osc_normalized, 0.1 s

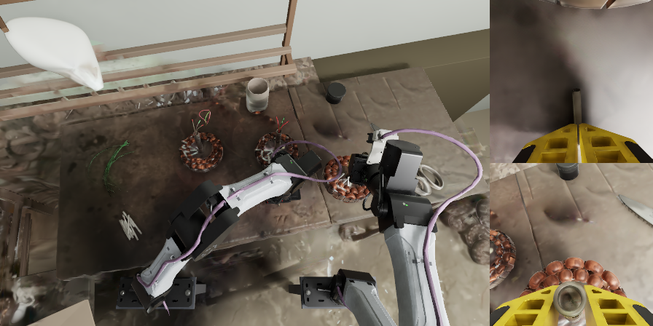R 307 -287 208, 71 -6 -70, -14 -99 -6, 17. L 273 -95 13, 9 1 -100, 8 -100 0, 1. Camera 19 3 867, 39 0 -92, 0 -100 -1

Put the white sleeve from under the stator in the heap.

[0.000, 0.000, 0.000, 0.000, 0.000, 0.000, 1.00, -0.005, 0.004, 0.062, 0.004, 0.002, 0.000, 1.00]
